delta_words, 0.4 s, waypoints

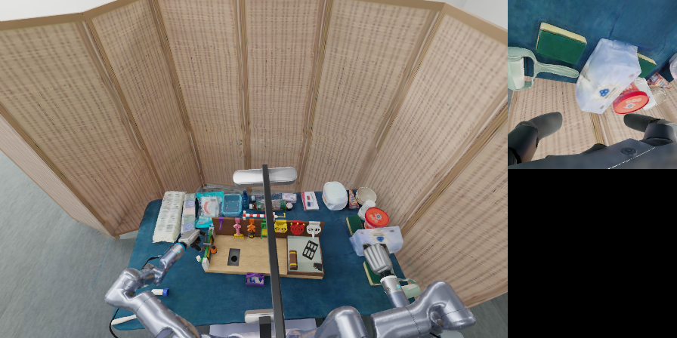R 493 1000 440, 38 82 42, -49 -21 85, 63, tips -15 87 132, -23 144 135, -28 81 85, -45 82 78, -63 85 73. L -266 1138 559, 70 71 -5, 6 1 100, 10, tips -6 95 113, 14 112 143, 16 84 79, 34 90 74, 51 88 66. Camera 1252, -2 73 69, 100 2 0

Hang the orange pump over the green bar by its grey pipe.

R right 0 tipaway 0 open 5t500500500i500500500m500500500 L left 1 down 1 tipaway 0 open 11i500500500
